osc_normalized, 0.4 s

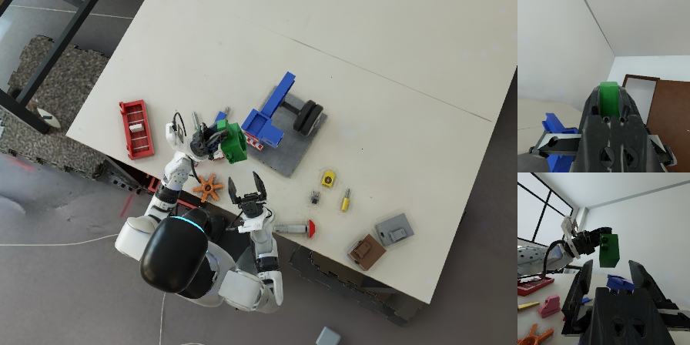R 254 -22 208, 56 57 60, 53 -81 27, 62. L 334 60 301, 54 -49 68, -83 -43 35, 26. Camera 27 -169 1398, 21 9 -97, 41 -91 0

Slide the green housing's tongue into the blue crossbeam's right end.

[0.023, 0.037, 0.033, 0.031, 0.018, -0.002, -0.46, 0.001, 0.003, -0.006, -0.004, 0.005, 0.005, 1.00]
